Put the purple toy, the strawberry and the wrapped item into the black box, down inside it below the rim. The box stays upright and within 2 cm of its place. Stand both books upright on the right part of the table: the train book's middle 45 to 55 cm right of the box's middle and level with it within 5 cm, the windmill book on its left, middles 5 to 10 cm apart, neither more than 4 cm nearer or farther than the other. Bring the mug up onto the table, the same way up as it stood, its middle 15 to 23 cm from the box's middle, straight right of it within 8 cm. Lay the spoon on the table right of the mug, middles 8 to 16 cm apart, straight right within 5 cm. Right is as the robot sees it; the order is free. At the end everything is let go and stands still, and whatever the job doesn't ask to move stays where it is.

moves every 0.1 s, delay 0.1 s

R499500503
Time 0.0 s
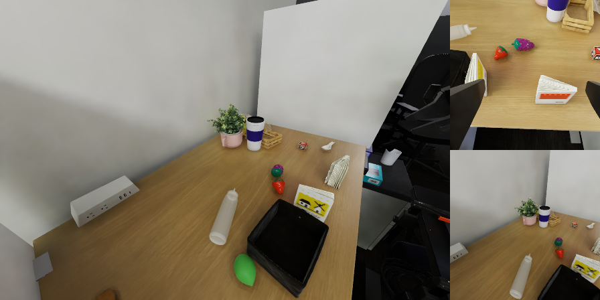C532 R611544334438564545561502580086

R495502510500501499500
R490503521500501498500
R486506533500502498500
R483510543499503497500
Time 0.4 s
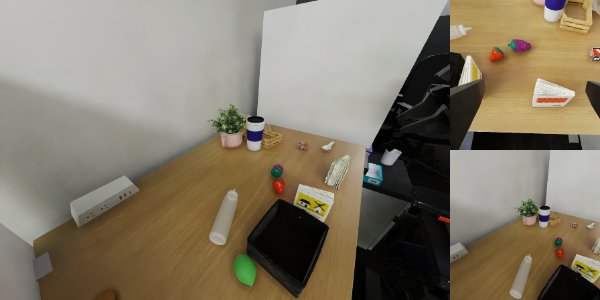C532 R609545337440565546561501579086

R482516552499503497500
R483523560499503496500
R486530567499503496500
R490536570499504496500
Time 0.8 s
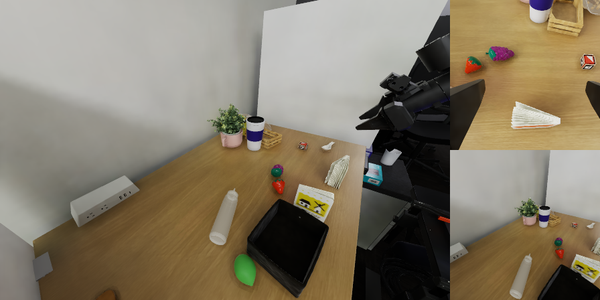C532 R601554361446569547565499576086

R495543571499504496500
R501548570499504496500
R506552567498504497500
R511554561498503497500
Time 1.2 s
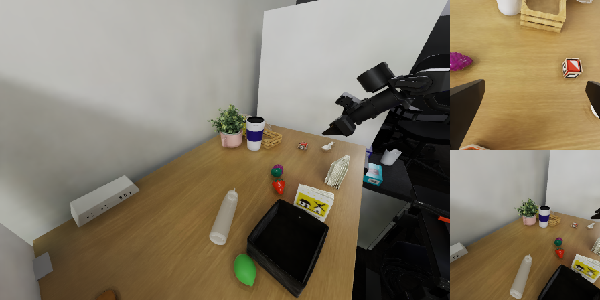C532 R599573388453573549569497572086

R514553554498503497500
R516549545499503498500
R514541535499502498500
R511531525
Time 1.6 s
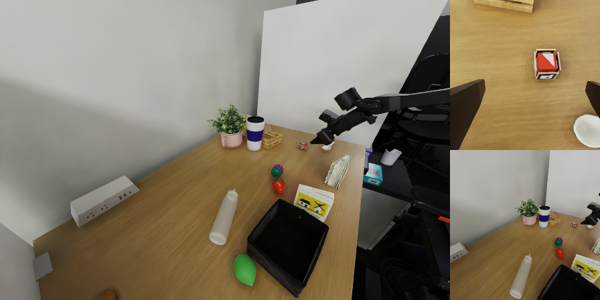C532 R604594409458577548572496569086

R506518514
R502506506
hold
hold
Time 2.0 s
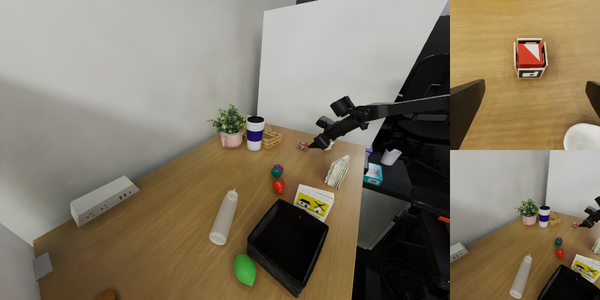C532 R606602414459577548572496569086

hold
hold
R495500504500499500495
R490501507501497500495
R489501507501497500490
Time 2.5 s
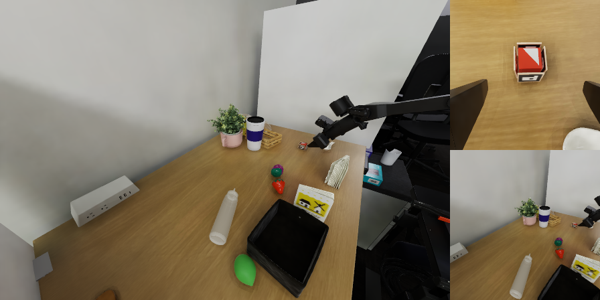C532 R605601415458577548572496570081

R491506507501498500490
R493510507500499500490
R494512508500500500490
R494511508500500500490
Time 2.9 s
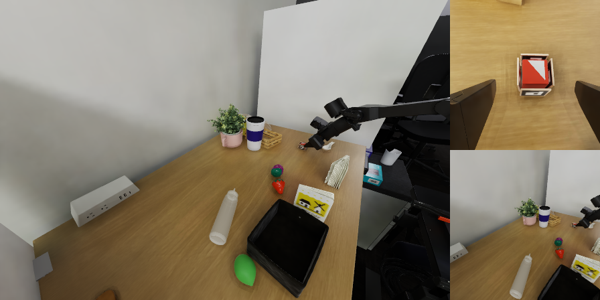C532 R601604417457577547570495571061

R493510507
R494510507
R496507505
R497506504
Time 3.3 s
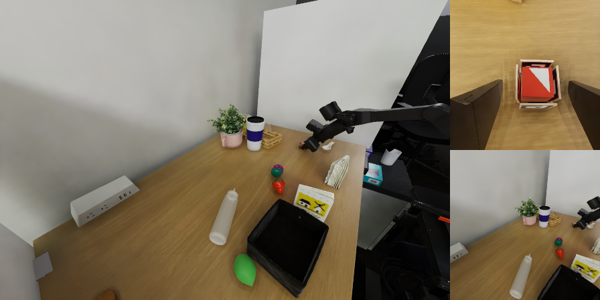C532 R599608420457577547569495572056

R497504504
R498503502500500500495
R499501501500500500495
R500501500500500500490
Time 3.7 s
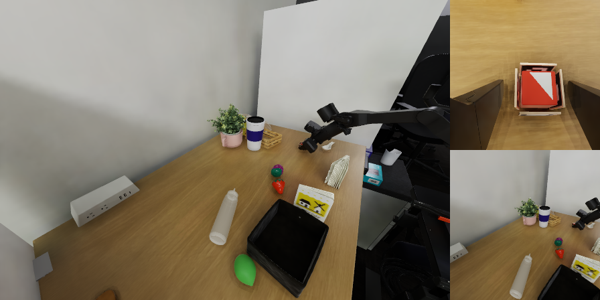C532 R598610421457577547569495572054

R500499501500500500490
R500501500499500500495
R500500500500501500490
R500500499500500500490
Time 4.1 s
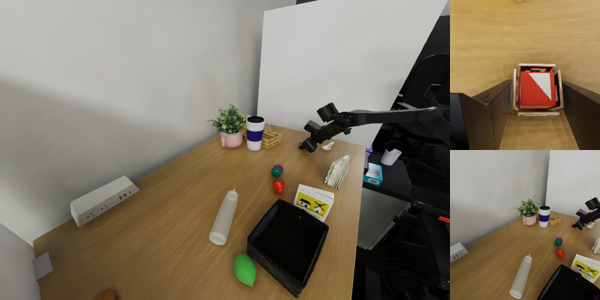C532 R598610421457577547569495572037

R500500500500500500490
R500500500500500500490
R500500500500500500495
R500500500500500500490
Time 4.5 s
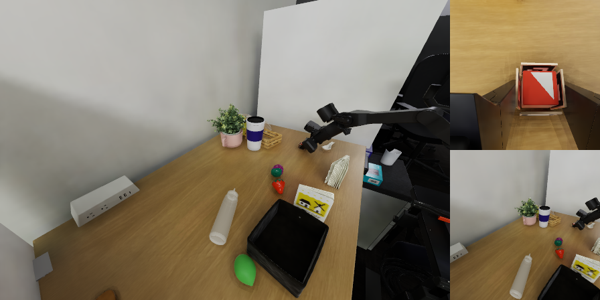C532 R598610421457577547570495572031

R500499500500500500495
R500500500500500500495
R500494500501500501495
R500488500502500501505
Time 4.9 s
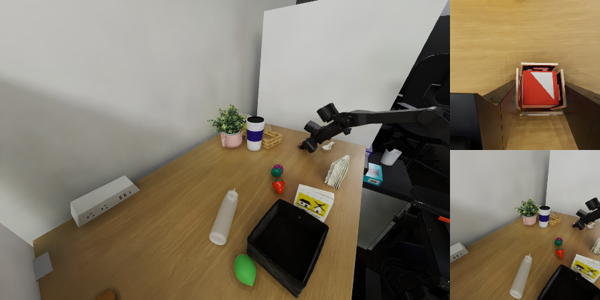C532 R598610421457577547570495572031

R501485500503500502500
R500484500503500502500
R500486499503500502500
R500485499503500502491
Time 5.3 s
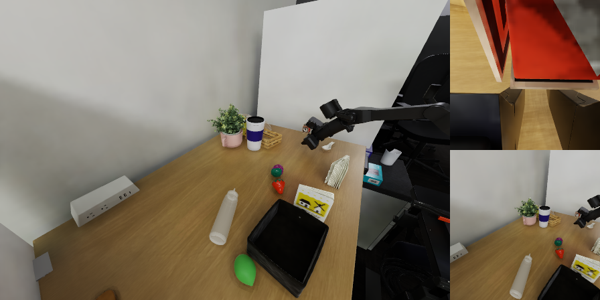C532 R598604421455574550570494571023

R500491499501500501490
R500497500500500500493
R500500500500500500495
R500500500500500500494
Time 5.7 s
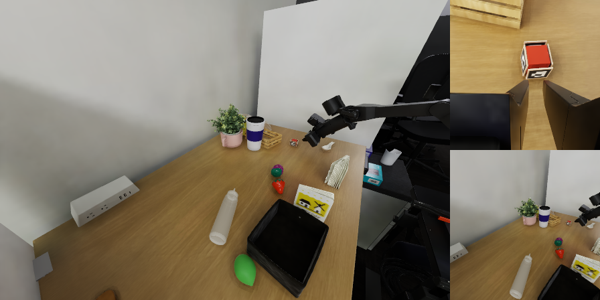C532 R598600421454572552570494571012

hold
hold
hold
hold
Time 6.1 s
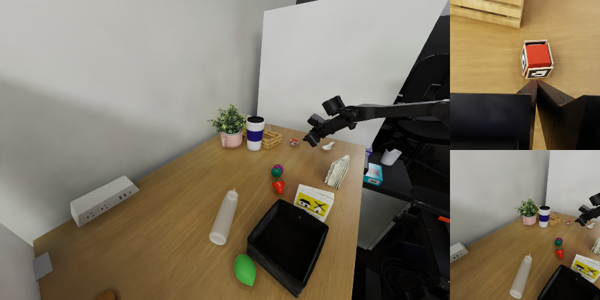C532 R598601421454572552570494571000

R500500500500500500540
R500500500500500500540
R500500500500500500540
R500500500500500500520
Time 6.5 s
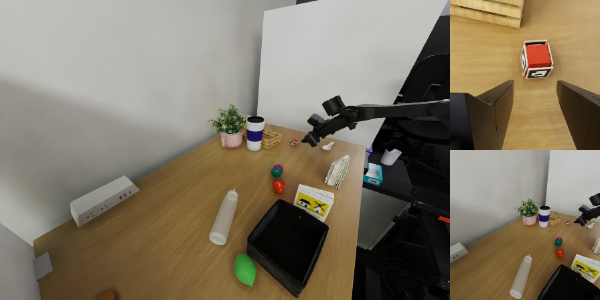C532 R598601421454572552570494571042

R500500500500500500507
hold
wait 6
R500500501501500501500
R501501503503498505500
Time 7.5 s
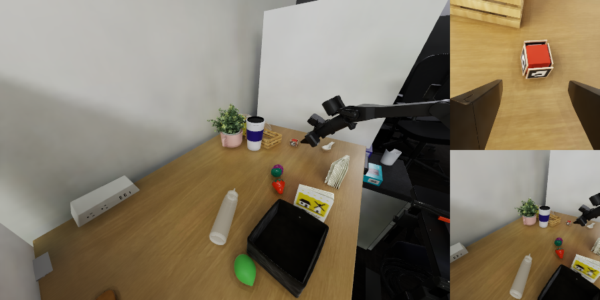C532 R598601421454572552570494571056

R502501504506496509500
R505500503508495511500
R507499501509495511500
R506497498509495510500
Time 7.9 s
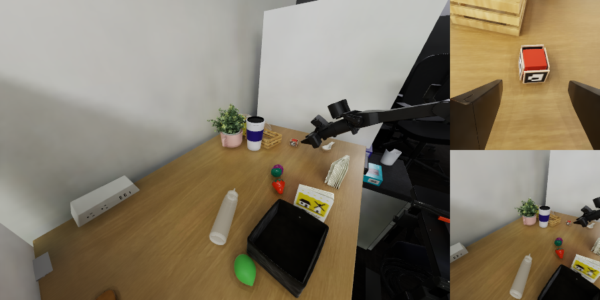C532 R599601422443562554567497574056

R505498497506497506500
R503499498503499502500
hold
hold
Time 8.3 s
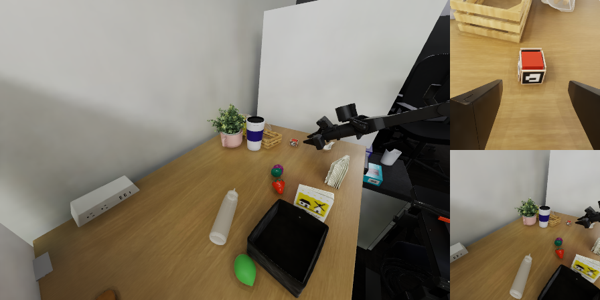C532 R601601422437554556565497576056

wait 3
R496503504
R492505508500499501500
R490506509
R490508509500498500500
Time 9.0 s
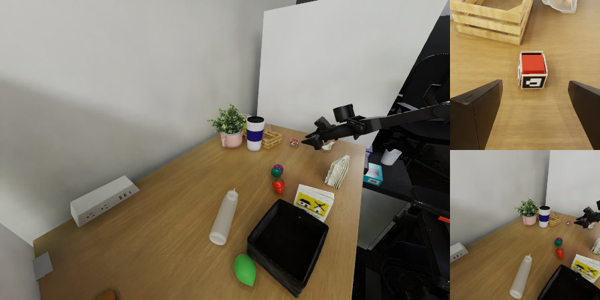C532 R599602424436553556564497577056

R491506510
R494504506
R494505506
R492506508
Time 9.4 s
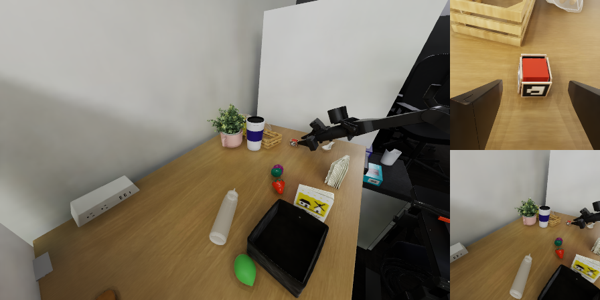C532 R595605426435553555563497577056

R490507509500499500500
R491507509
R492506509501499500500
R494504507
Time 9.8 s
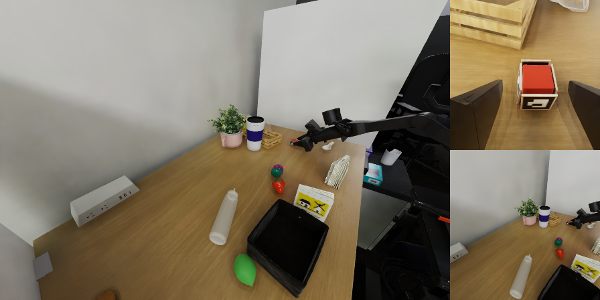C532 R592608430435553554562497578056

R495504505
R496503504
R497501503500500501495
R499501501500500500495
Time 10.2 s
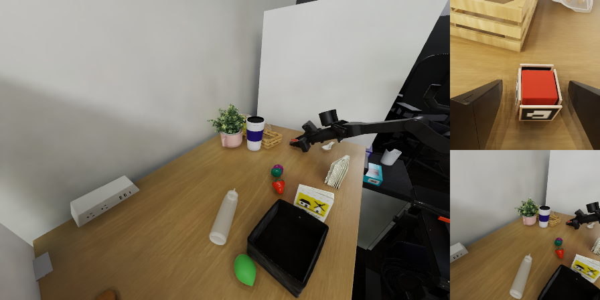C532 R590609431434553554562496578054

R500501500500500500490
R500500500500500500490
R501500501499500500490
R500501500500500500490
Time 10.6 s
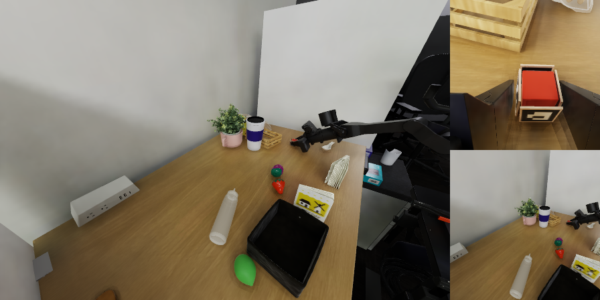C532 R589609431434553554562496579037

R500499500500500500495
R500500500500500500490
R500500500500500500495
R500500500500500500495
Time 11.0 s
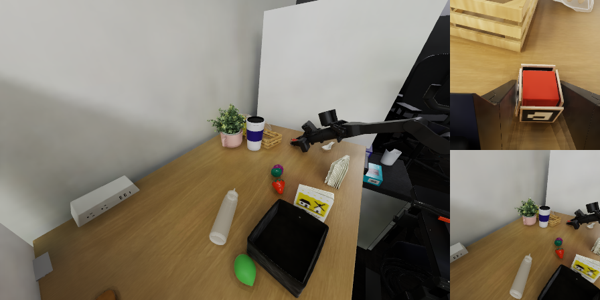C532 R589609431434553554562497579031

R500494500501500501490
R500487500502500501495
R501485500503500502495
R500483500503500502495
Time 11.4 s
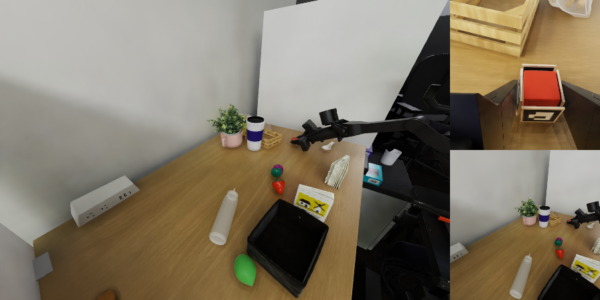C532 R589607431434551555562496579030

R500485499503500502505
R500484499503500501500
R500490499
R500496500
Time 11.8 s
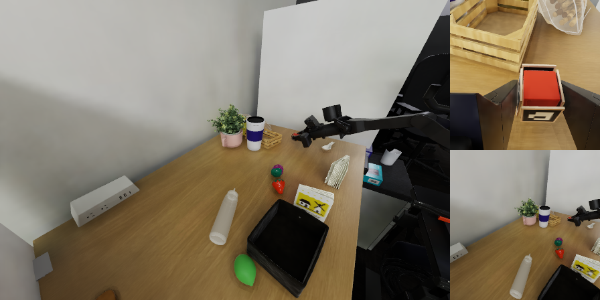C532 R589601432433547557562494578030

hold
hold
hold
hold
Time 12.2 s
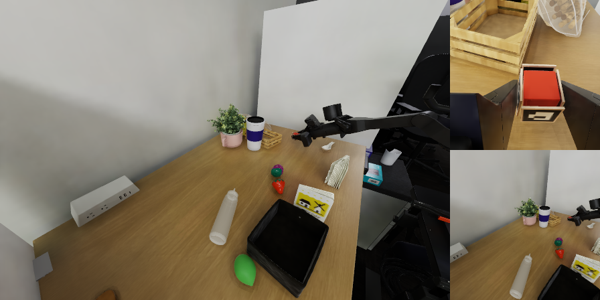C532 R589600432433547557562494578030

R493499495499499500500
R474498481497497499500
R448496461494494498500
R426494438491491496500
R415493417489489494500
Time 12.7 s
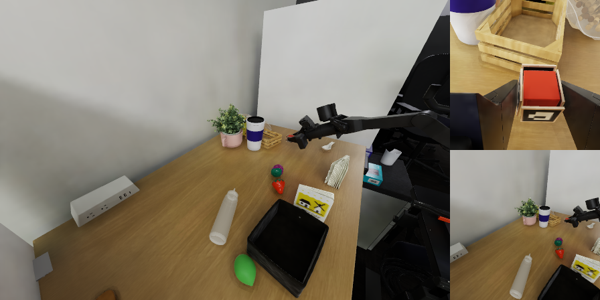C532 R576599421431552550557497582030

R412491397489487492500
R416490381489486491500
R427488368490486489500
R442487360491485487500
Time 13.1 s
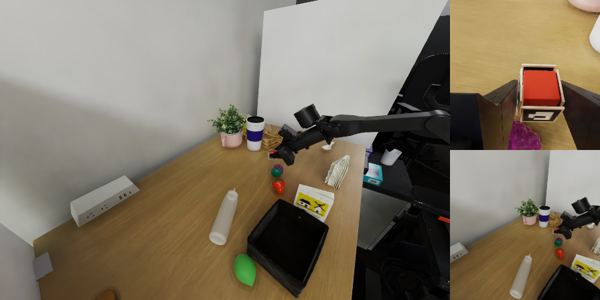C532 R544595377431566529541503591030

R459487361494485487500
R476486371496487487500
R489488385498489488500
R499490406499490490500
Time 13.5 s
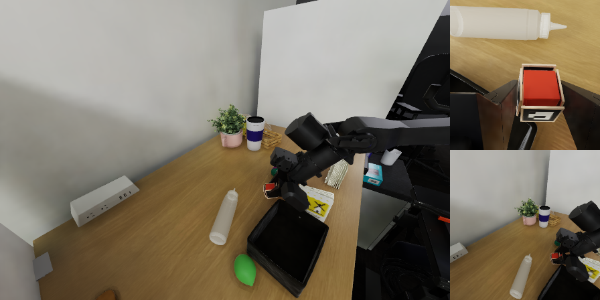C532 R531589322441580511522504597030

R504492431500492493500
R504494460501496496500
R502498485
hold
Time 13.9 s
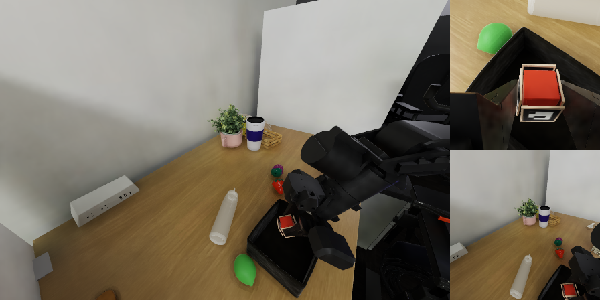C532 R533586297447585506513501599030

hold
hold
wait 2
R498505500
R496511501
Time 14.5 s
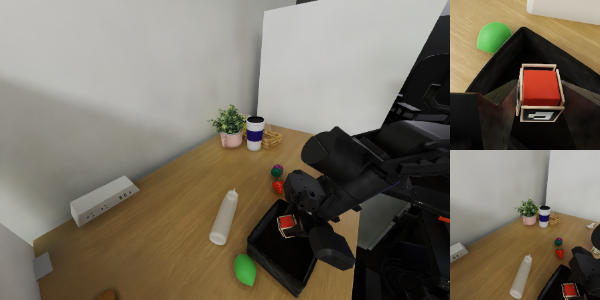C532 R533586298447585506514501599030

R495514501
R495515501
R495514501
R495515501
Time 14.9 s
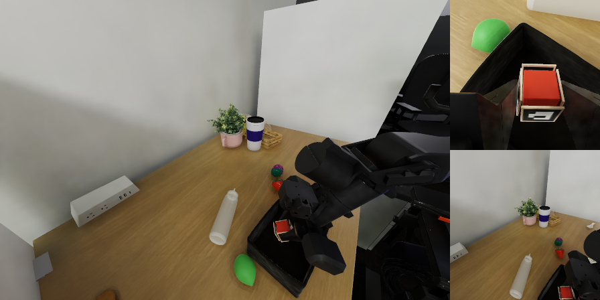C532 R531592298447585506514501599030

R497512501
R496512501
R495513502
R495514501
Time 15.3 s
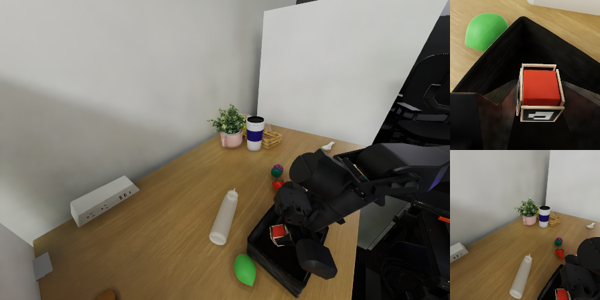C532 R530597298447585506514501599030

R495515501
R495515501
R495515501
R496511501
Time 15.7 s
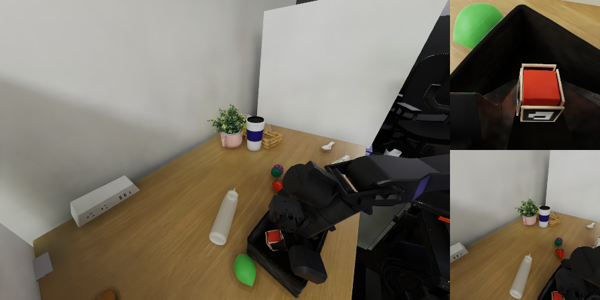C532 R528603298447585506514501599030

R497508501
R497507501
R498503501500500500517
R499501501500500500517
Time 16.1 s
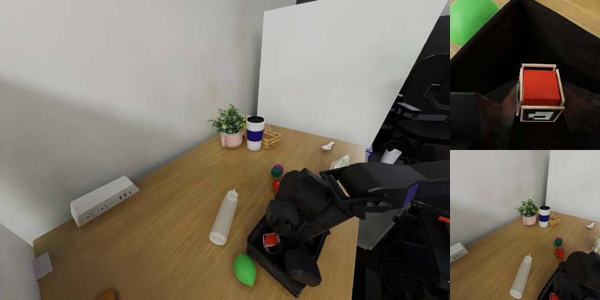C532 R527606298447585506514501599030

R500500501500500500511
hold
hold
hold
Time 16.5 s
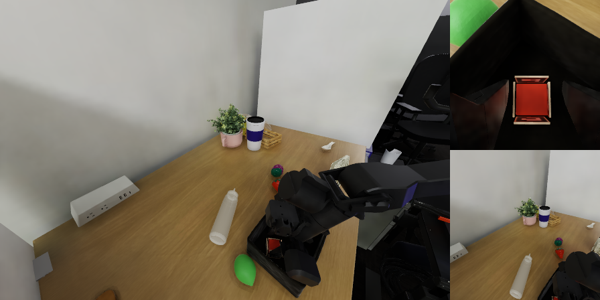C532 R527606299447585506514501599046

hold
R500494500500500501500
R500488500
R500484500500500502500
R500483499500500503500
R501485500
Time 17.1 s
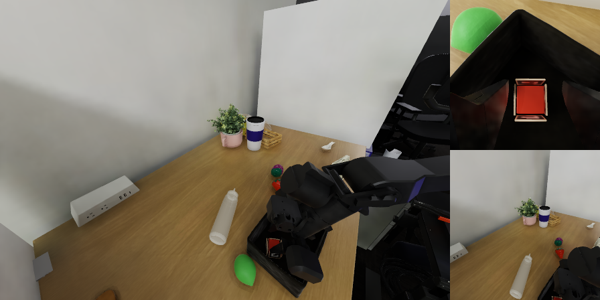C532 R527602299446584507514501599046

R500486499501500502500
R500485499
R500486500500500502500
R500486500500499502520
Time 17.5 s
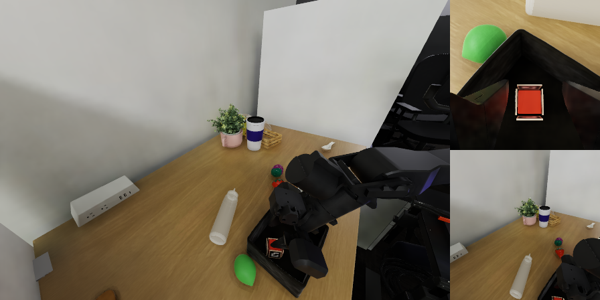C532 R527596299444582507514501599046

R501486500500499502520
R500486500501500502509
R500492500
R500498500
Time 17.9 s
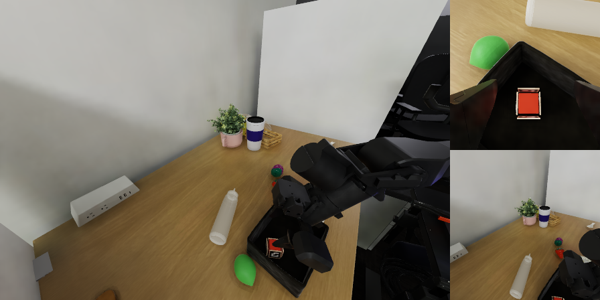C532 R527591299441581507514501599065

hold
hold
hold
hold
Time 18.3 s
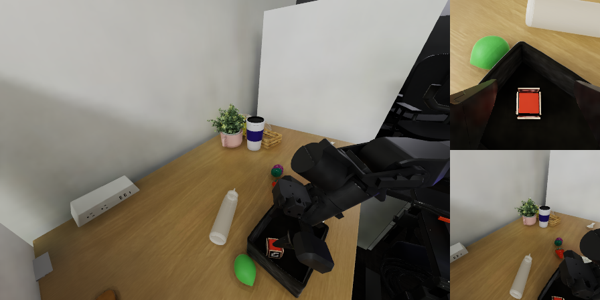C532 R527591299441581507514501599065

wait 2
R504494507498504500500
R516481527494515502500
R530465547489527504500
R541458558487534506500
R542461551488532506500
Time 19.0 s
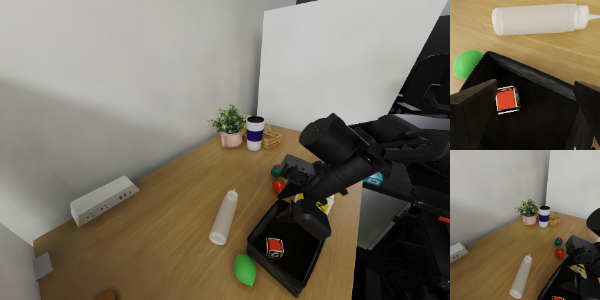C532 R534581311442580514538511592065

R531474533492522505500
R514490513496509502500
R503499501
hold
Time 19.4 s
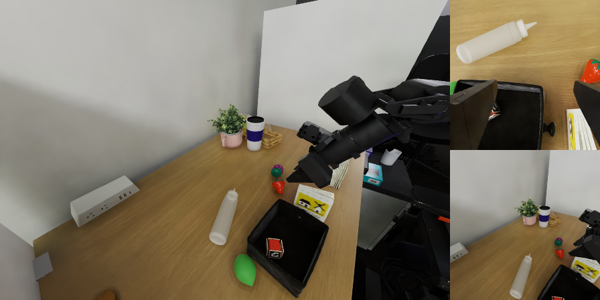C532 R543572324443579523560521577065

hold
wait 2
R502507508498504500500
R508523527493515500500
R518542547488527500500
